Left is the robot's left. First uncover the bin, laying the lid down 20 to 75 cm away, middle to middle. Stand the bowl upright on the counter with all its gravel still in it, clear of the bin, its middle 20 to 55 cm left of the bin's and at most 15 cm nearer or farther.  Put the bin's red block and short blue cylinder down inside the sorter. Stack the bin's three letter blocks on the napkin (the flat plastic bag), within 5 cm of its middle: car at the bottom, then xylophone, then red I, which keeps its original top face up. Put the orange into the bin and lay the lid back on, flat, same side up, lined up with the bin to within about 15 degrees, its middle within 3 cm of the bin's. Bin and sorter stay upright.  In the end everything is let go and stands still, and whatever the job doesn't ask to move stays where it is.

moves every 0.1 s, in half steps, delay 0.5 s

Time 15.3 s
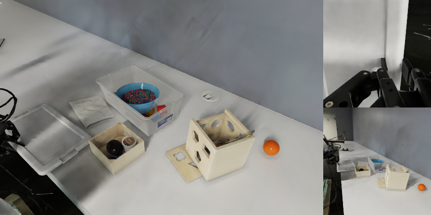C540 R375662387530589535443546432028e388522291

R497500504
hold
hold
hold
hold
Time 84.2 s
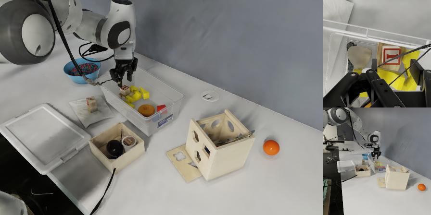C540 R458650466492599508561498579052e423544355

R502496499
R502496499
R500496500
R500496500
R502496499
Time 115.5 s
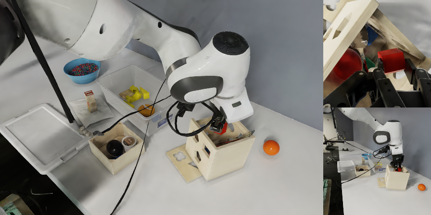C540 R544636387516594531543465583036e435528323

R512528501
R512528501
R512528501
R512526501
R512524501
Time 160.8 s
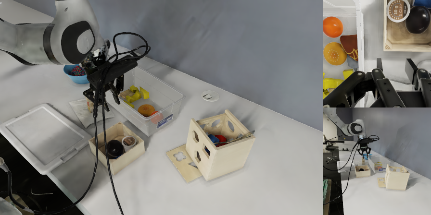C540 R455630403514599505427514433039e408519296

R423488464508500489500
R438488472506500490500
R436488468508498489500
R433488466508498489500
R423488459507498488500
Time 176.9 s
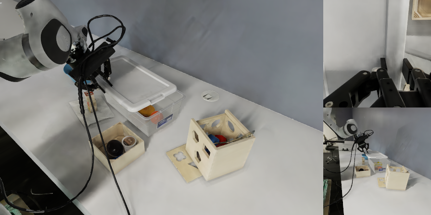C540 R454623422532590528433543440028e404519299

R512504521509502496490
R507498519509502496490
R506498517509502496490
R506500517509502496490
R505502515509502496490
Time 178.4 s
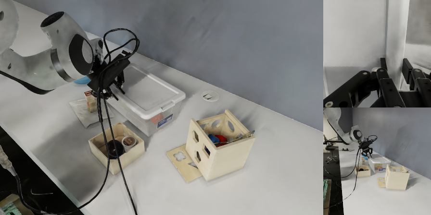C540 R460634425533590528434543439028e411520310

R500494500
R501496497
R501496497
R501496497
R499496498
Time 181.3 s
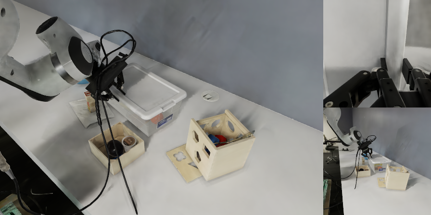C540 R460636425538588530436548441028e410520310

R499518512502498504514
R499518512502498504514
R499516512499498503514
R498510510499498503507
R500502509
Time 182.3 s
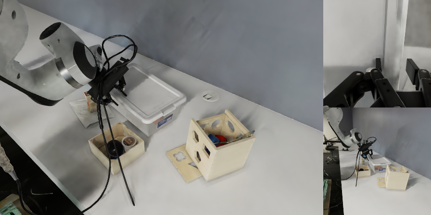C540 R460639426536588531435548440042e412521313

hold
R490472489
R482444480
R469402468
R458370454
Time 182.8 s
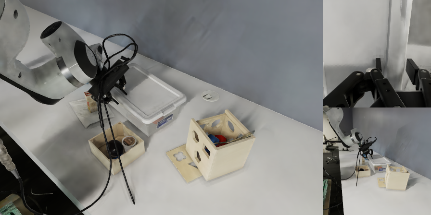C540 R460639427536588531435548441042e412520312

R450358442
R448358434
R457388434
R467418440
R480458454
R490484465
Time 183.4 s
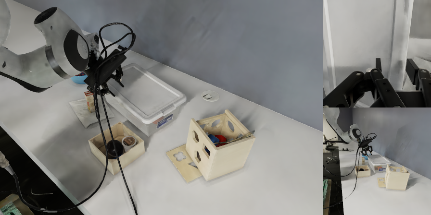C540 R456624427535588532435547440042e406520305

R493500472
R495506476
R494504478
R493502481
R494498483
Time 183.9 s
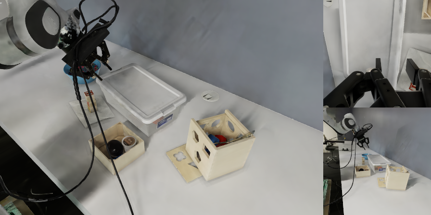C540 R451608421537587532436549441042e398520290

R494496487
R496496491
R498498496
hold
hold
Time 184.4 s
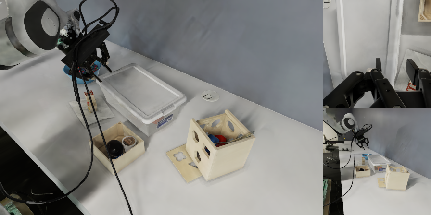C540 R451609419536588531436548440042e398520289

hold
hold
hold
hold
hold
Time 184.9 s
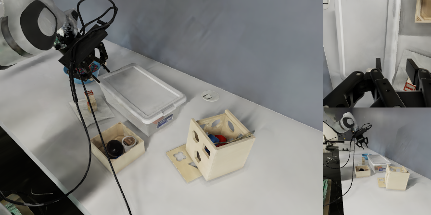C540 R450609418536588531436547440042e398520287

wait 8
R502498504
hold
hold
hold
hold
hold
hold
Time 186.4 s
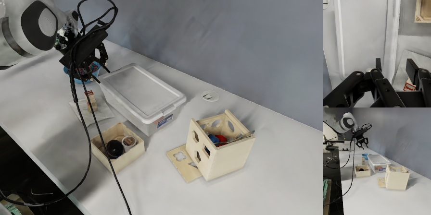C540 R450609418536588531436547440042e398520288

hold
hold
hold
hold
hold
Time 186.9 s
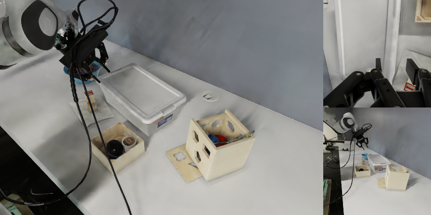C540 R450609418536588531435547440042e398520288

hold
hold
hold
hold
hold
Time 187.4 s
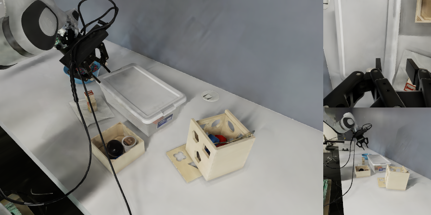C540 R450609418536588531435547440042e398520288

done
